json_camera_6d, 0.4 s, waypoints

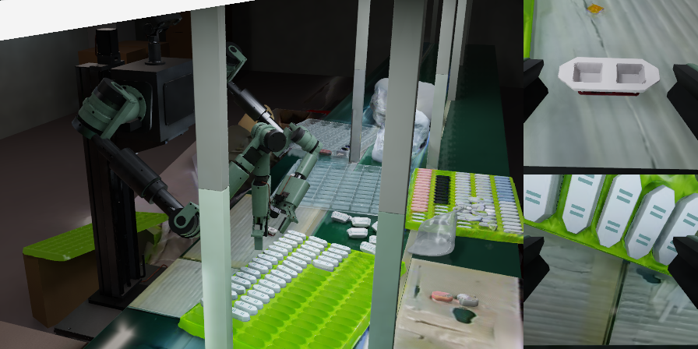R -1 197 1684, 0 94 34, -17 34 -93, 73. L 28 178 1909, -49 81 -32, -76 -22 61, 74. Camera 846, 0 -94 -34
{"right": {"position": [-0.001, 0.197, 1.684], "rotation": [0.986, 0.058, -0.159, -0.169, 0.340, -0.925], "gripper": 0.073}, "left": {"position": [0.028, 0.178, 1.909], "rotation": [-0.421, -0.546, -0.724, -0.762, -0.220, 0.609], "gripper": 0.074}}

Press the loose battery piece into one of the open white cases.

{"right": {"position": [0.006, 0.182, 1.735], "rotation": [0.996, -0.031, 0.087, 0.092, 0.341, -0.936], "gripper": 0.075}, "left": {"position": [0.049, 0.124, 1.910], "rotation": [-0.424, -0.541, -0.726, -0.762, -0.220, 0.609], "gripper": 0.075}}
